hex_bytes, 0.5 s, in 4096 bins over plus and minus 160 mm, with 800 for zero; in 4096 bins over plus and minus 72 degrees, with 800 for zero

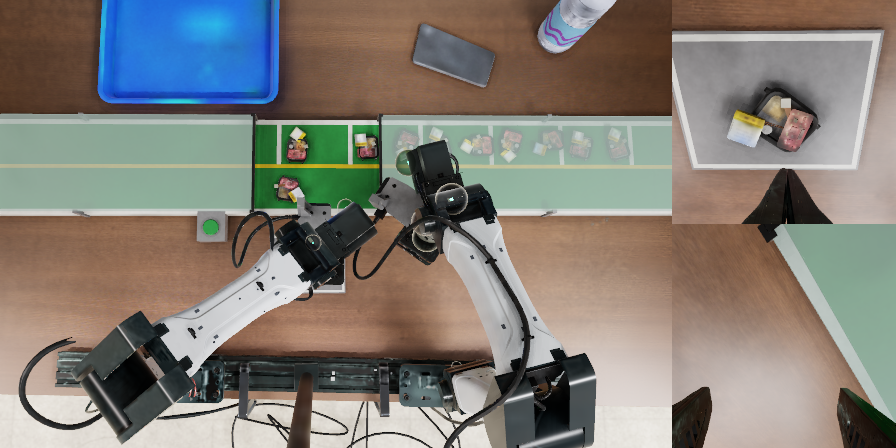R 163 898 102, 1 100 2, 56 -2 83, 60. L -20 924 43, 0 100 -1, 100 0 -2, 0. Camera 998, 2 99 12, 100 -2 0

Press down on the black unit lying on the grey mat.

8028018078028038045967FB7F68418037FF7FDFFF
